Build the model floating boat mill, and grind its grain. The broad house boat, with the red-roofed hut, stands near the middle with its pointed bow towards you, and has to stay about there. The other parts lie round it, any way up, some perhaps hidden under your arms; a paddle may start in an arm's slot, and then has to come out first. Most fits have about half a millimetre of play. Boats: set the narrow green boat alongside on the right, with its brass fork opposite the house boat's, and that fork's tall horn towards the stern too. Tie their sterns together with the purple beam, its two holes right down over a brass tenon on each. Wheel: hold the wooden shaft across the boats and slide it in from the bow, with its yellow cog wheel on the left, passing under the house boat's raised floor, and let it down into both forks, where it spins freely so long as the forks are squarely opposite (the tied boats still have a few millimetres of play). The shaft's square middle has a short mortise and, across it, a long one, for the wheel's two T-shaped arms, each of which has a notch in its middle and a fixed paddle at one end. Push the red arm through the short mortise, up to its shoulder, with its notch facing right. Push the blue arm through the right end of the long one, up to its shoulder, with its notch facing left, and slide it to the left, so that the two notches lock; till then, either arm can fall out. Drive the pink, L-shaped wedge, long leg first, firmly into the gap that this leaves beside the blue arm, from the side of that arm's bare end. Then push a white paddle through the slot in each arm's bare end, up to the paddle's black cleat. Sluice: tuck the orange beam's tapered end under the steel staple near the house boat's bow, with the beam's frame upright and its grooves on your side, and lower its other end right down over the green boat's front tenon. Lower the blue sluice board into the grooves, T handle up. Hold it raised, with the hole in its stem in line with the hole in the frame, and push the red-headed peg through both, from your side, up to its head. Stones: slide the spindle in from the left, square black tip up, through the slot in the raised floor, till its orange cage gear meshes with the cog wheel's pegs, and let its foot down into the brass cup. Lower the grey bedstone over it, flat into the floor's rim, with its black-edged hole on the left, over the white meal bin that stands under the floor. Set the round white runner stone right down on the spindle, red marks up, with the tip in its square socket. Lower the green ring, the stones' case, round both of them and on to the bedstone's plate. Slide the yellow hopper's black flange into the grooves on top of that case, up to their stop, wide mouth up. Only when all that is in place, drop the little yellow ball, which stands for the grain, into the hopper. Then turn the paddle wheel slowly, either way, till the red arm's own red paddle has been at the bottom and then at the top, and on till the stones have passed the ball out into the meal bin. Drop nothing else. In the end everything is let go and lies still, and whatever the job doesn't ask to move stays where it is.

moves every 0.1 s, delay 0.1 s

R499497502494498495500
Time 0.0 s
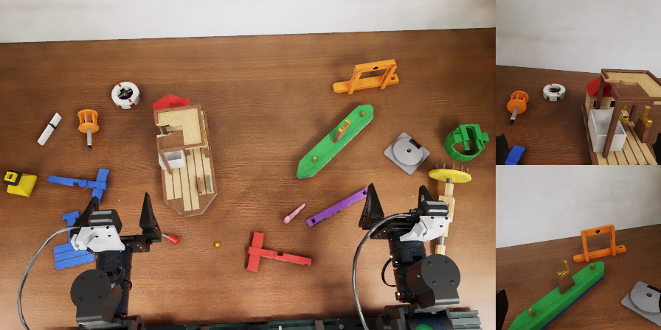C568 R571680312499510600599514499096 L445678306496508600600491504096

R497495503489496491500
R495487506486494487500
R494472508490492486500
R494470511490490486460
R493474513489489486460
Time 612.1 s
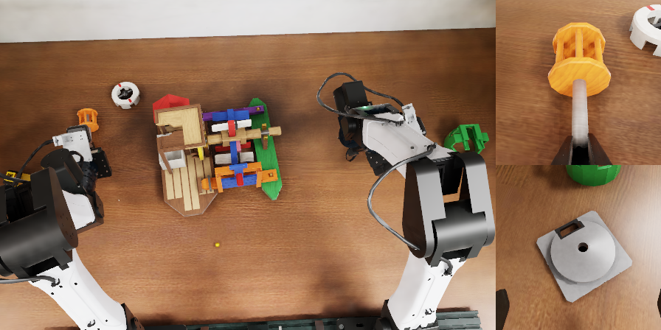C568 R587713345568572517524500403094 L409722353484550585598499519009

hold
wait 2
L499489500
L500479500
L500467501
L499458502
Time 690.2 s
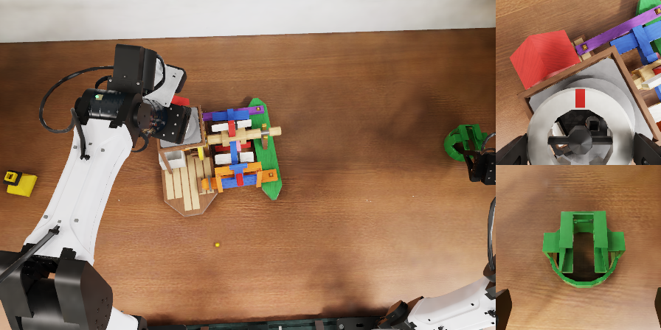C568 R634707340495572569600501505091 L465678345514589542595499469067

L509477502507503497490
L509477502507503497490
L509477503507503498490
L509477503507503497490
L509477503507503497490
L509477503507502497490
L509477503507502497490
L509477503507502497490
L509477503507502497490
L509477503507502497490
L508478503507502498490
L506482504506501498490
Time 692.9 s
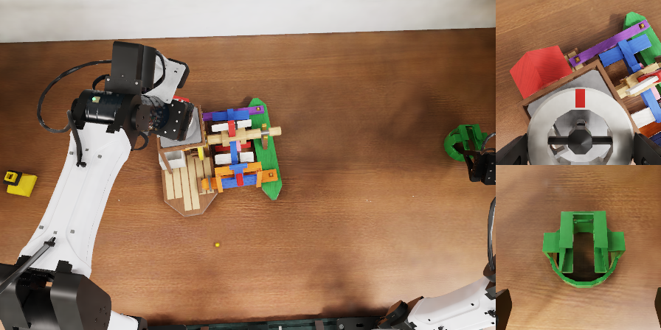C568 R634707340495572569600501505091 L467673345518586547594499467067

L501509499
L501513497
L500516495497500501490
L499516493496500501490
L499514493496500501490
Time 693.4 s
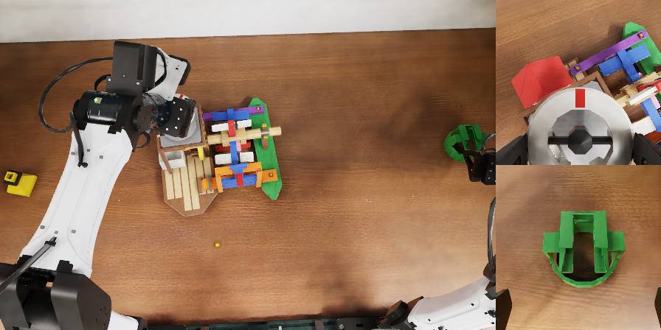C568 R634707340495572569600501505091 L468672347519584550594500466067

L498513494496499501490
L498513494496499501490
L498513494496499501490
L498513494496499501490
L498513494496499501490
L499511495497500501490
L499507496
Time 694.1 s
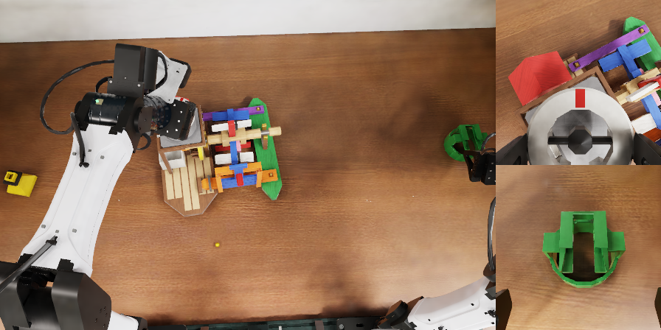C568 R634707340495572569600501505091 L468675346518586548594499466067

L499504498
L499503499
L499502499
L499502499
L499502499
L499502499
L499502499
L499502499
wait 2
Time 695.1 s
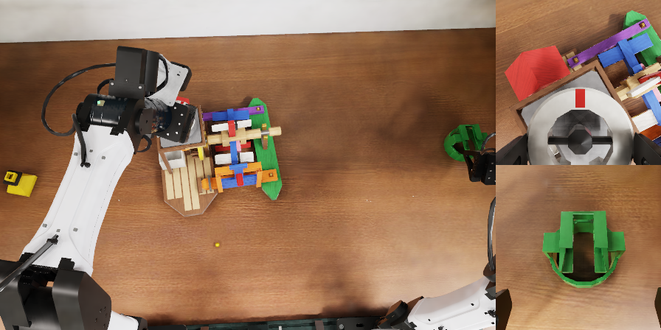C568 R634707340495572569600501505091 L468676346518586547594499466067

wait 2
L500501500
L500503500
L499504500
L499504500
L499503500
L499503501500499501490
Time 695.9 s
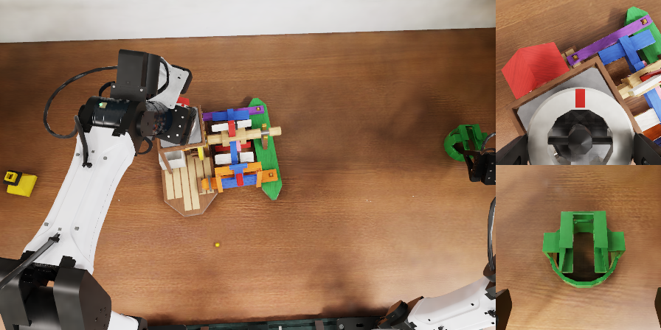C568 R634707340495572569600501505091 L468678345518586547594499466067

hold
hold
hold
hold
L500501501500500500509
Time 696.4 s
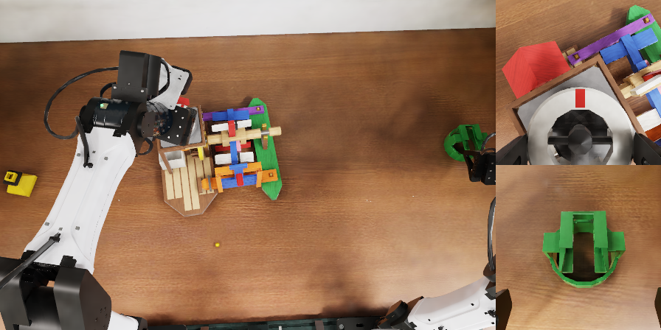C568 R634707340495572569600501505091 L468678345517587547594499466067

hold
L500502501
L500504501
L500504501
L500504500
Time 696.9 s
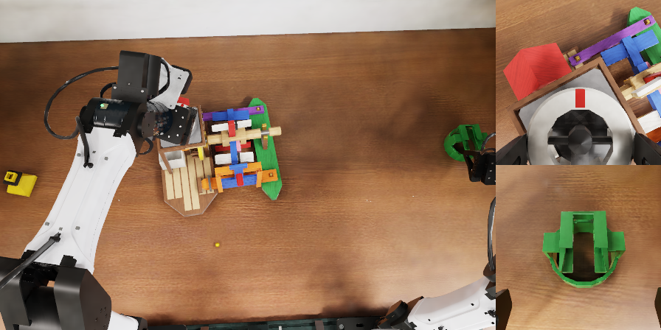C568 R634707340495572569600501505091 L468678346517586548594500466067

L500503500
L500503500
L500503500
L500502500
L500502500
hold
hold
L500502500
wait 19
L500503500
L500506500501500499500
L500505500
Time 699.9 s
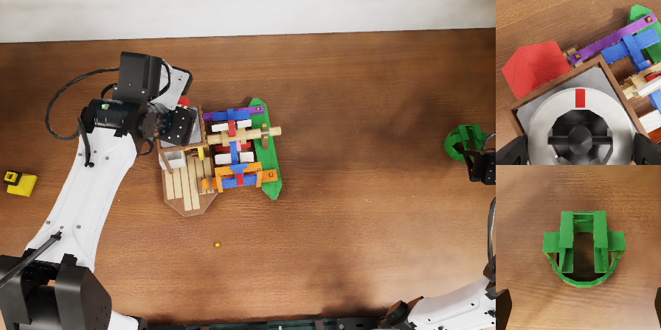C568 R634707340495572569600501505091 L468679346517586547594500466067

L499502499
L500502499
L500502499
L500502499
L500502498
L501502498
L501502499
L500499500
L500496501501500500500
L501496501501500500522
L500496501501500499522
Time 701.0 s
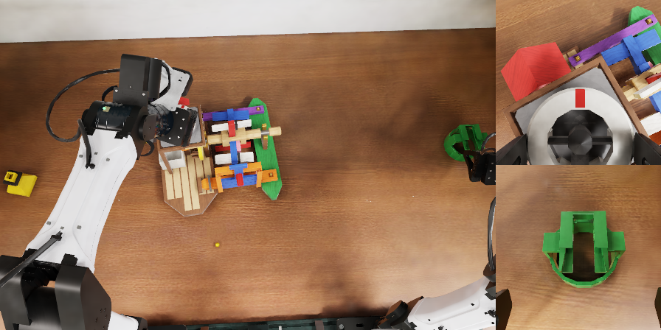C568 R634707340495572569600501505091 L468680346517586548594500466073

L500496501501500499511
L500496501
L501496501
L501496501
L500497501
L500498500
L500498500
L501498499
L501497500
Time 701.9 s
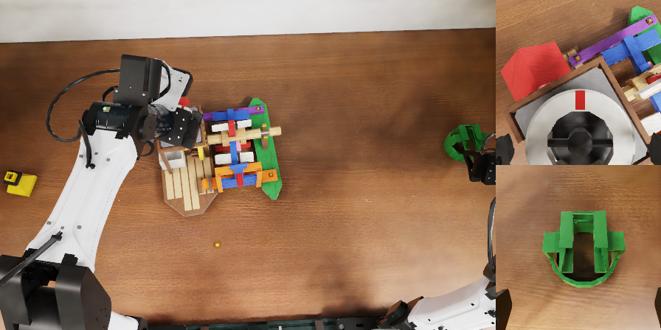C568 R634707340495572569600501505091 L468680346517586548594500466089

L501497500
L501497500
L501497500
L501497500
L500497500
L500497500
L501497500
L501497499
L501497499
L501497499
L502497500
L502497500
L501497500
L501497500
L501497500
L501497500
L501497500
L502497500
L501497500
L501497500
L501497500
L501497500
R499506507 L500497500
R498513513 L500497500
R498519517 L501497500
R496520518 L501497500
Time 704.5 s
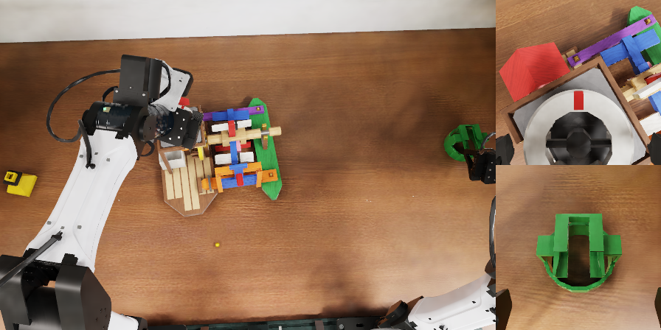C568 R634710342496571570600500506091 L468680346518586548594499466089

R498512514 L500497500
R501508514500501499500 L500497500
R503504515 L501497500
R503505516 L501497500
R502503514 L500497500
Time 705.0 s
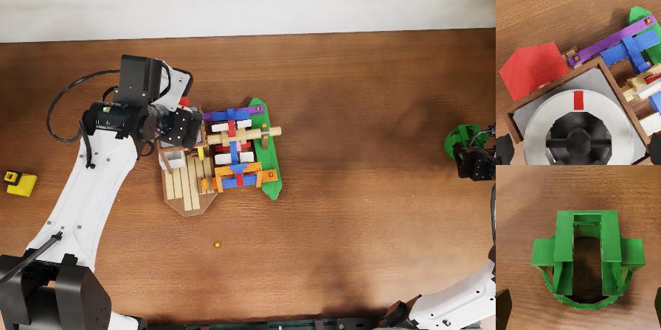C568 R633716345494572570600502507091 L468680346518586548594499466089

R504500514 L500497500
R504499514501502498500 L500497500
R504500515501502498500 L501497500
R503501514 L501497500
R503500513 L500497500
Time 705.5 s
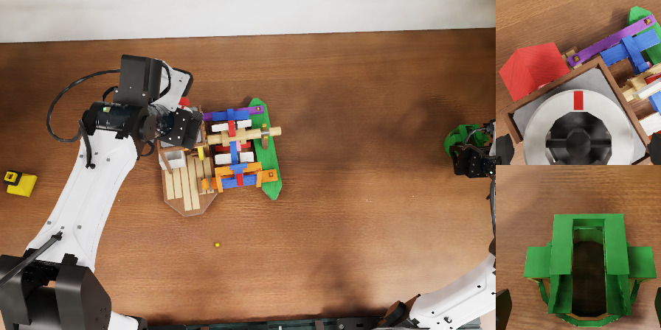C568 R632719348495572569600502506091 L468680346518586548594499466089

R504498511 L500497500
R504496510 L500497500
R504495509 L501497500
R504495509 L501497500
R504495509 L500497500
R504495508 L500497500
R504495508 L500497500
R504495508 L500497500
R504495508 L500497500
R504495508 L500497500
R504495508 L500497500
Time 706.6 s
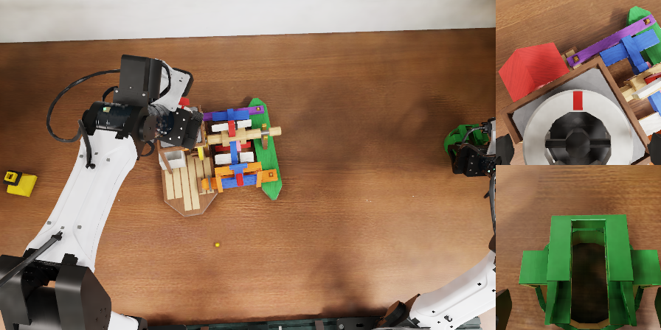C568 R632720349495572569600502506091 L468680346518586548594499466089

R503496507 L500497500
R501498504 L500497500
L500498500
L500498500
hold
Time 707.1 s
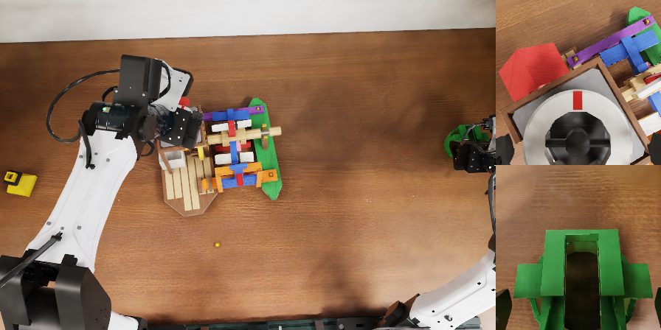C568 R633719351496571570600500505091 L468680346518586548594499466089

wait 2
R500501503
R500502505
R500502504
R500500502
R501499501501500499460
R501499501501500499460
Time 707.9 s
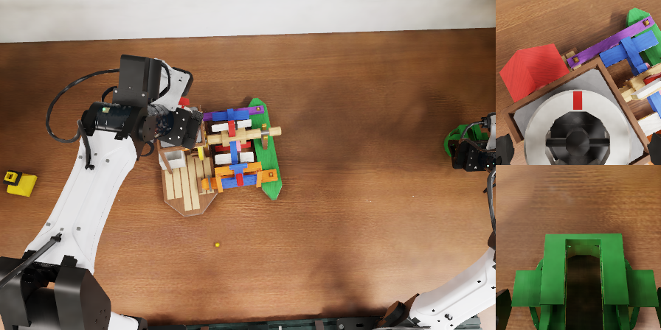C568 R633719352496572570600500505085 L468679346518585549594499466089

R500500500501500500460
R499500499500500500460
R498501499500500501460
R498501499
R498501499
R498501499
R498500499
R498500499
R498500499
R498500499
R498500499
R498500499
R498500499
R498500499
hold
R498500499
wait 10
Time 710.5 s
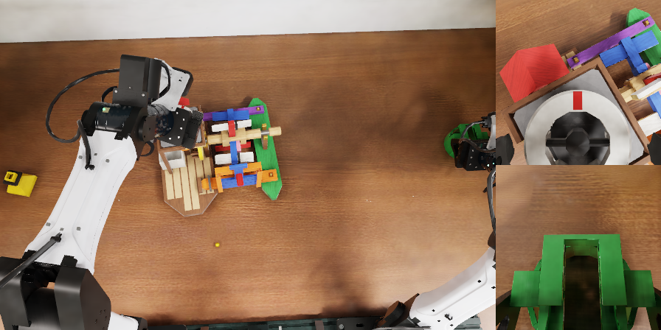C568 R633719352497571570600500505079 L468679346518585549594499466089

hold
R500489500 L498491494
R500479501 L496482489
R501469503 L492475487500498500500
R504459508503500498490 L489469491501497500500
R501451518505498496490 L481468500502491501500
R498445526506497495490 L474470506502486501500
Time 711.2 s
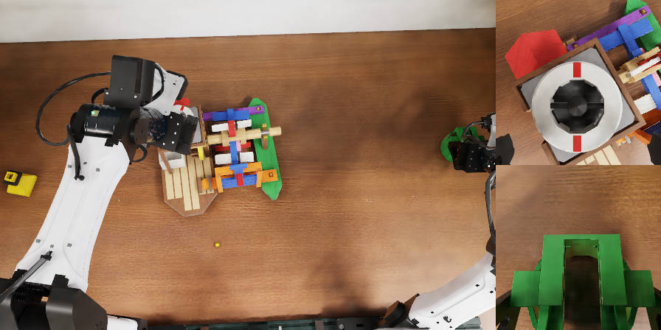C568 R630716350492575566600505505079 L466674340517587546594499467089

R489449533506496496490 L469475510502482501500
R483455535505496497490 L467480511501480501500
R482461533504496497490 L469485511501480502500
R481463531504497497490 L469491511500480502495
R481463530504497497490 L468498511499479502495
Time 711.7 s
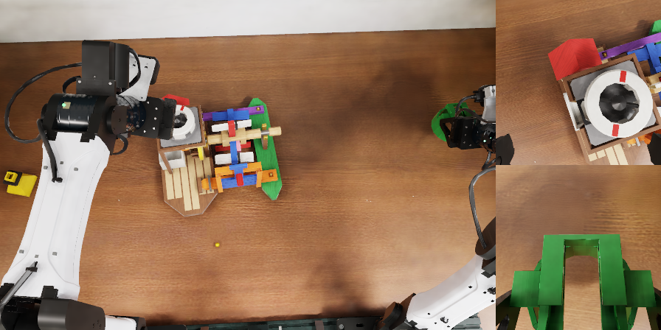C568 R620705360486574566599507514079 L456665342508586551599500485088

R480464529503497497490 L466502511498479502495
R478464529503497497490 L466508510498479502495
R477465528503497497490 L466512510499479502495
R476468527503498498490 L466514510499479502495
R475470525502498498490 L466520507498479502495
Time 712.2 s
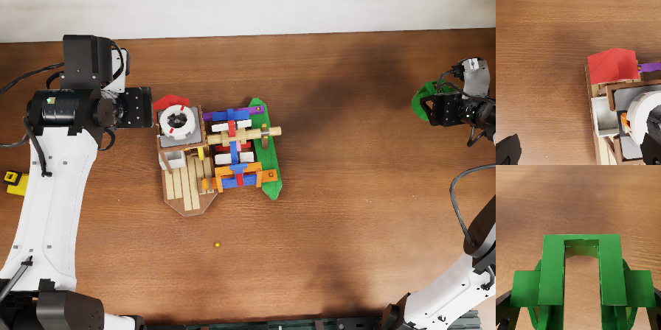C568 R606696369478574564597509523079 L445665345495585553600502507078

R474471523502498498490 L465527505496479501495
R474473522502498498490 L466529503496479501495
R473474521501498498490 L465529502497478502495
R472474519501498498490 L466528500497478502495
R471475520501498498490 L465528498497479502495
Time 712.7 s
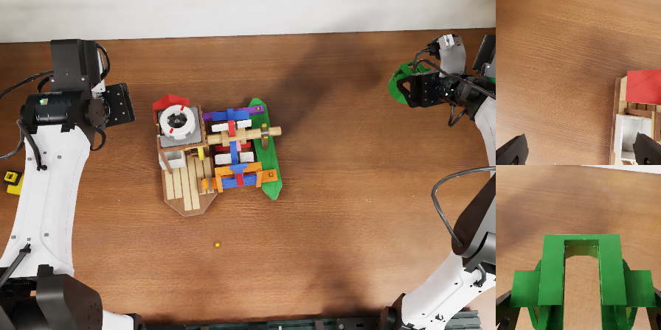C568 R591688374472574562595511530079 L434670346483584551596502529069

R470478517501498498490 L464528497497479502495
R470480516501498498490 L464528496498479502495
R470481514500498499490 L466527496498479502495
R470481513500498499490 L466527494498479502495
R469480512501498499490 L466527492498478502495
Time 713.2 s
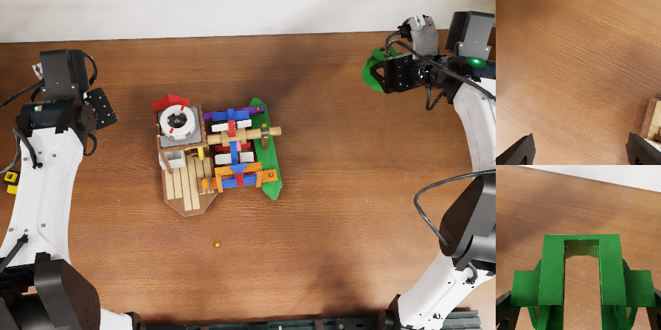C568 R573679378466574558591513538079 L422677346469582548586502552059

R468481511501498498490 L466527491498478503495
R468481509500498498490 L466527490498479503495
R468481508500498498490 L466527488498479503495
R468481507501498499490 L466526487498479503495
R468481506501498499490 L467525486499479503495
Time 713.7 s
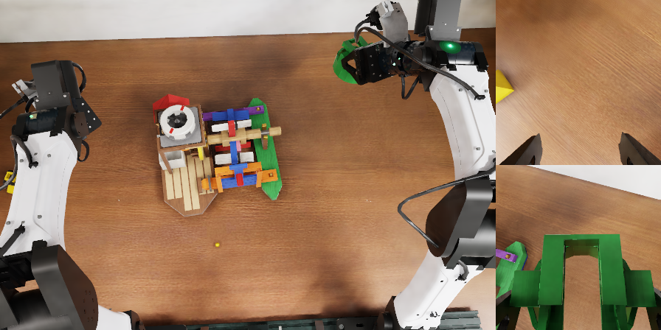C568 R557673377461575553588514545079 L412682343458581542573502568050

R468481503501498499490 L467525485499479503495
R468481503501498498490 L468525484499479503500
R467481501501498498490 L468525482500479504500
R467481500501498499490 L469525481500479504500
R468482499501498499490 L470525479499479504500
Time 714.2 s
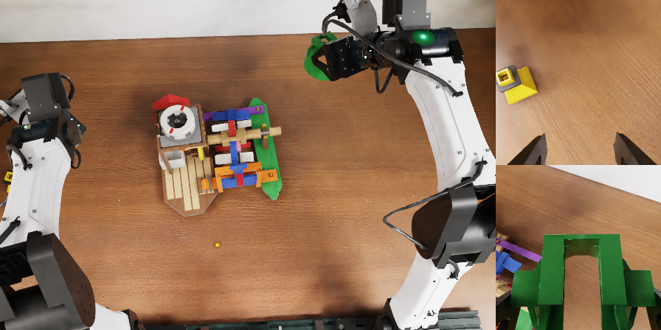C568 R539665373455576548584517552079 L400688338447577534554500584045

R469482497501498499490 L470524479499479504500
R469482495501498499490 L471523478500479504500
R468482494501498499490 L471523477500479504500
R468482493501498498490 L473523478500481504500
R469483492501499498490 L474523479499483504500
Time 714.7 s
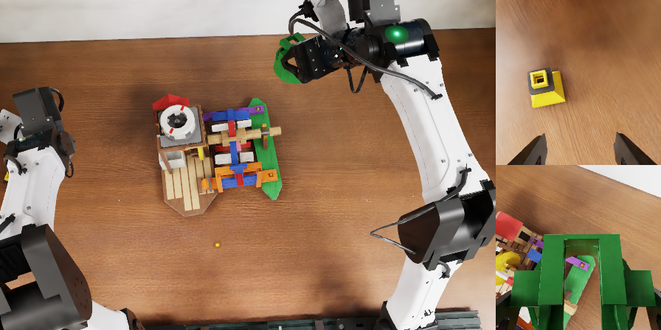C568 R524658367451576542579519558079 L390693332437574525535498594045

R470484492502499499490 L476523480498484503500
R469487492503499498490 L477524484498487503500
R468489491503500497490 L477525489498490502500
R470490492503500497490 L480526490496492502500
R468495495504501497490 L486522491495494501500
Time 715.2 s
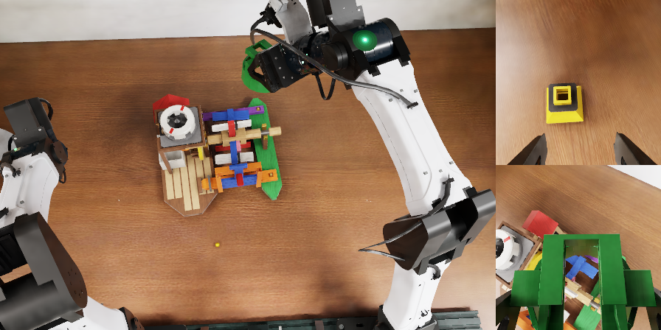C568 R508654358448577538575519564079 L382698329433571520523495597045

R468501500505503496490 L493517492495496501500
R467505502506504495490 L495512493496497501500
R466508502507505495490 L495511493496497501500
R466509501508506495490 L495511492496497501500
R467512500507506495490 L495511493496497501500
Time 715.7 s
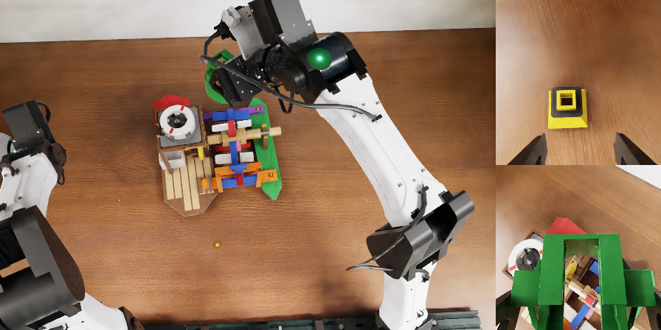C568 R493654354448575540573514567079 L382700329432571519522495597045

R469517497506507494490 L495511493495497501500
R469517497506507495490 L495510493495497501500
R471519496506508495490 L495510493496497501500
R483516502505507495490 L495510493496497501500
R488517502504507495490 L496510493495497501500
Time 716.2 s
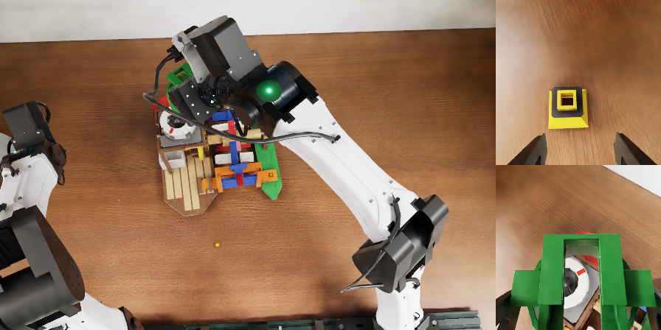C568 R476656347450573546573508568079 L382700328432571519522495597045

R489516504505507496490 L496510493495497501500
R487516502505507497490 L495510493496497501500
R488515500504506497490 L495510494496497501500
R494511504503506497490 L496510493495497500500
R499511508503506497490 L496510493495497500500
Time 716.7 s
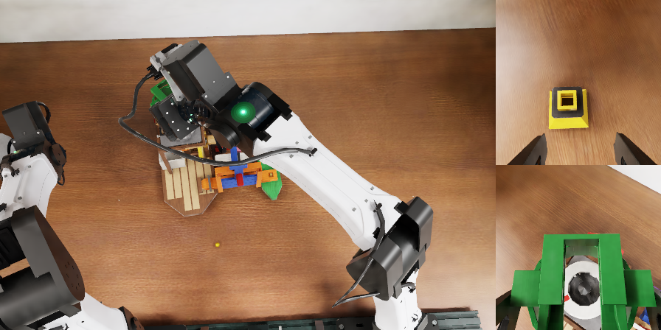C568 R470660344452572550575504566079 L382700328432571519522495597045

R500513510503505498490 L496509494496497501500
R500516508503504497490 L495509494496497501500
R500515506503504497490 L495509494496497501500
R499512506503504498490 L495509494496497501500
R500509506503504498490 L495509494496497501500
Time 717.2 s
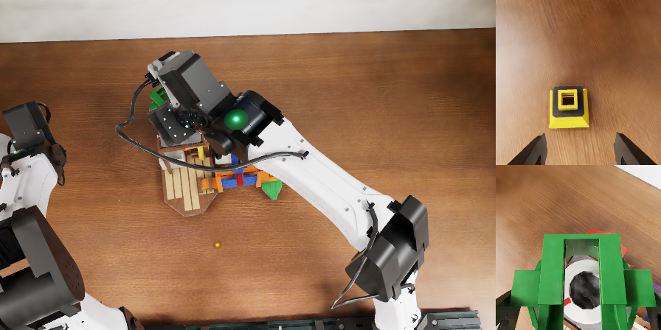C568 R469665344453572551576503565079 L382700328432571519522496597045

R502506506503504498490 L495509494496497501500
R502503507503504499490 L495509494496497501500
R502500507504504499490 L496508495496497500500
R502498507504504499490 L497505497498498500500
R503498507504504499490 L498501499
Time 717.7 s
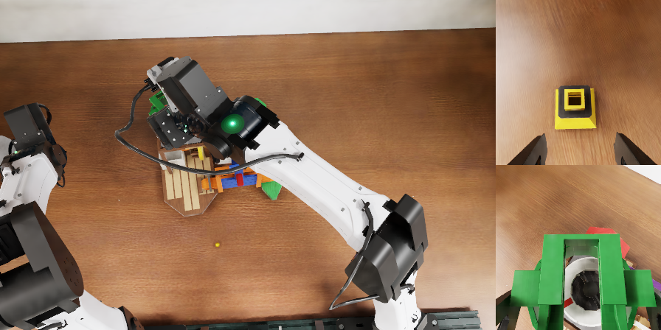C568 R468667343454573551576503565079 L381703327432572515521499598045

R503497507503503499490 L498499500
R503497507503503499490
R503496507503503499490
R503496507503503499490
R503496507503503499490
R503496507503503499490
R503496507503503499490
R503496507503503499490
R502496506503503500490
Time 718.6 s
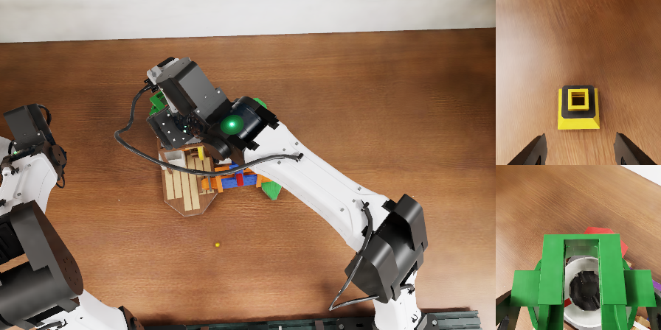C568 R469668344455573552577502564079 L381703326432572515520499598045

R501496505
R500497504
R499497503
R499497503
R499497503
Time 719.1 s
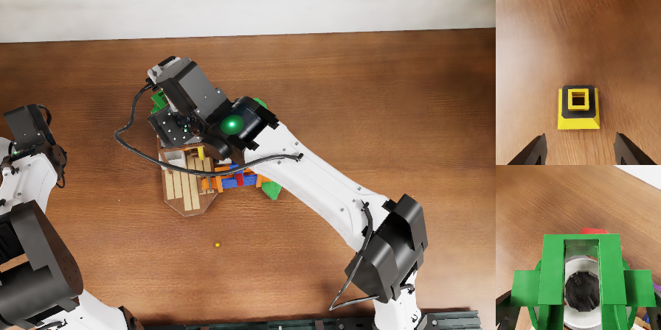C568 R469667345456572554578501563079 L381703326432572514520499598045

R499497503
R499497503
R499497502
R499497502
R499498502
R499498502
R499498502
R499501502
R499504501
R499508501
R501513499
R501511499
R501507499
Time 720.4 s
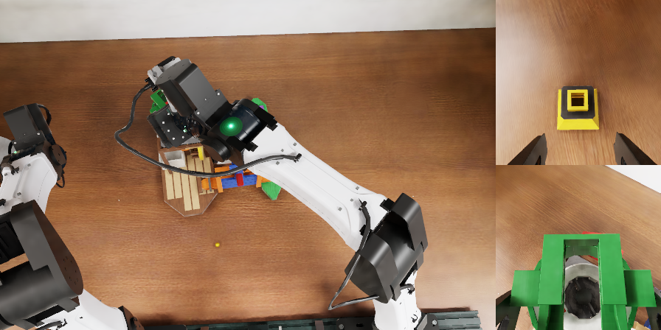C568 R468669345456571554578501563079 L380703327432572515520499598045

R501503499
R501503499
R501503499
R501503499
R501502499
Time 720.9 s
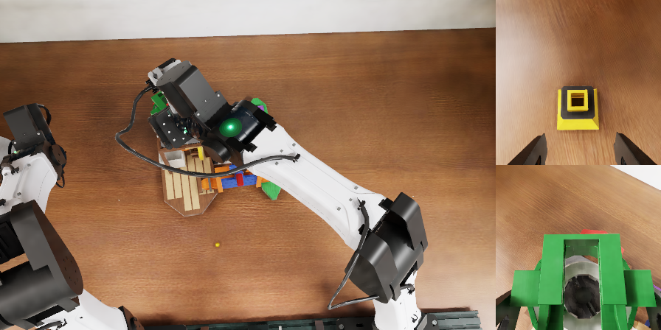C568 R468670345456571554578501563079 L380703327432572515520499598045

R501502499
R501502499
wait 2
R500498499
R500497499
R500497499
R500498500
R500497500
R500497500
R500497500
R500497500
R500497500
R500497500
R500497500
R500497500
R500497500
R500497500
R500497500
R500500500
R500503500
R500505500
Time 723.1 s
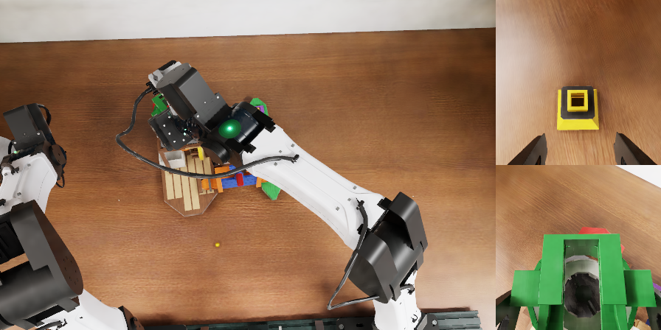C568 R468671345456571554578501562079 L380703327432572515520499598045

R501506499
R502504499
R502503500
R501502499
hold
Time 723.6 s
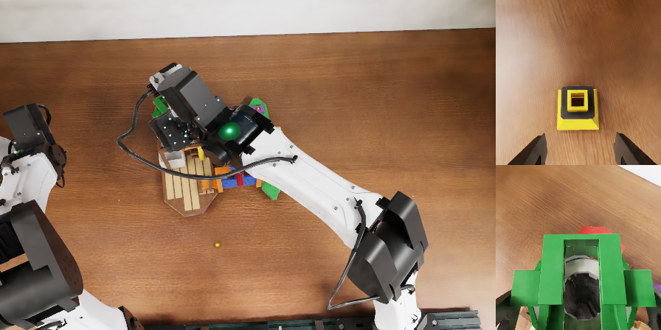C568 R468673345456571555578500562079 L380703327432572515520499598045

hold
hold
R501503500500500500509
R500506500
R500505500
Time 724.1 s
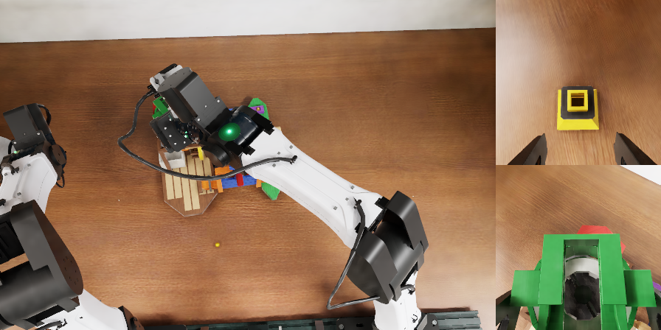C568 R468674345456571555578500562080 L380703327432572515520499598045

R501505500
R502507501
R502507500
R502506500
R501505501
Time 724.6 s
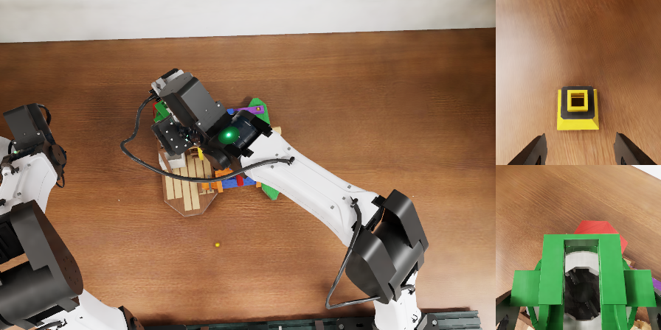C568 R468677345456572554578500562080 L380703327432572515520499598045

R502504501
R502505500
R502508500
R502509500
R502509500
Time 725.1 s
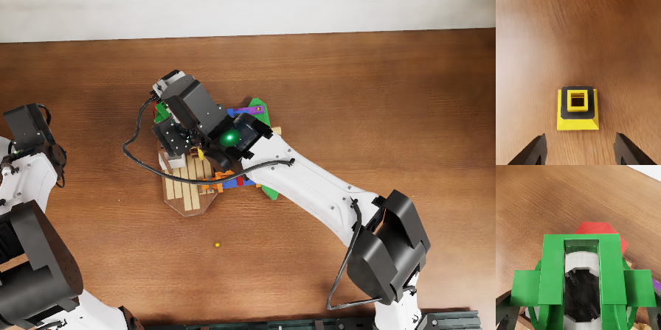C568 R468677345455570555578501562080 L380703327432572515520499598045

R502509500
R502509500
R502509500
R502509500
R502509500
R502509500
R502509500
R501508500
R501509500
R501508500
R502508500
R502508501
R501508500
R501508500
R501508500
R502508500
R502508501
R501508500
R501508500
R501508500
R501508500
R501508500
R501508500
R501508500
R502506500
R503503500
R503504499
R503504499
R502506499
R502507500
R502508500
R502509500
R502509499
R502509499
